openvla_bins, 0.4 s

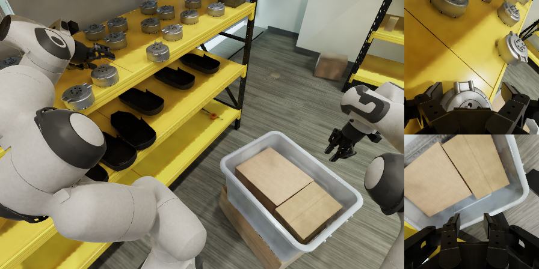R 516 79 1033, -34 71 62, 8 68 -73, 35. L -359 -265 949, 43 2 90, 87 -29 -41, 85. Camera 959, -1 -70 -72

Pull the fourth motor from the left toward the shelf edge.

128 128 128 128 128 128 108 135 131 125 128 127 127 255
